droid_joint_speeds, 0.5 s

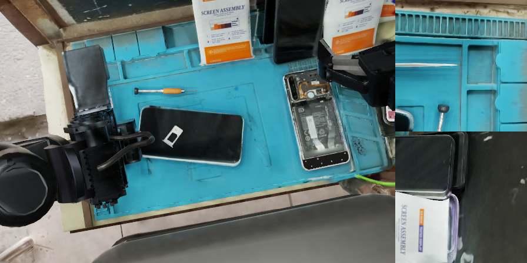R joints 23 -9 -11 -160 -23 83 -5, 354 -236 139, 79 10 -60, 12 -99 -1, 107. L joints -89 40 -136 -134 135 -21 63, 294 116 18, 28 1 -96, 1 -100 0, 4. Camera 154 15 761, 16 -3 -99, -18 -98 0

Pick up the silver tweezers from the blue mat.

[0.00, 0.00, 0.00, 0.00, 0.00, 0.00, 0.00, 0.00, -0.10, 0.08, 0.02, -0.15, 0.02, 0.02, 0.08, 0.68]
